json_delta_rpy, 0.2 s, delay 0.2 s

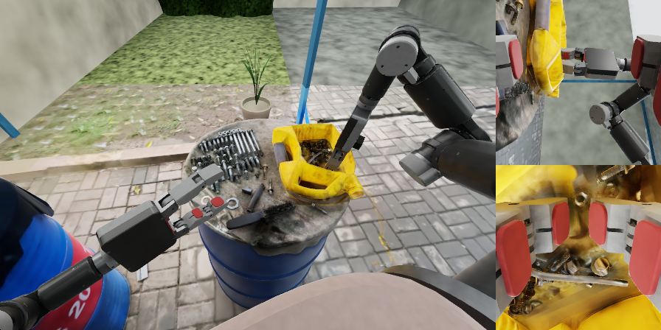R 422 -496 11, 8 5 -100, -53 85 1, 24. L 412 -100 135, 29 -96 0, -3 -1 100, 106. Base. Head -24 47. Camera 72 -33 572, 63 -27 -72, -41 -91 -1

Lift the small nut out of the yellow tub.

{"right": {"position": {"x": -0.1, "y": -1.3, "z": -1.5}, "rotation": {"roll": -0.3, "pitch": 0.1, "yaw": -0.3}, "grip": 0.10}, "left": {"position": {"x": 0.1, "y": -0.1, "z": 0.3}}}
